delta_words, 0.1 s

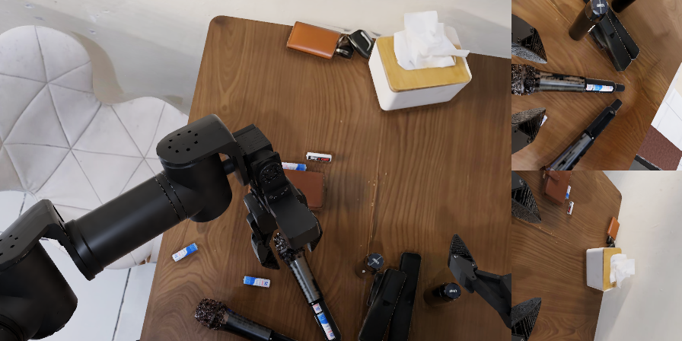R 339 800 171, -12 60 79, 99 -1 15, 92. L 67 955 152, 26 85 -46, -88 2 -47, 59. Camera 1041, 0 95 31, 100 0 0

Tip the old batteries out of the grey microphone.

L right 5 down 2 near 3 cw 2 tipleft 1 close 1
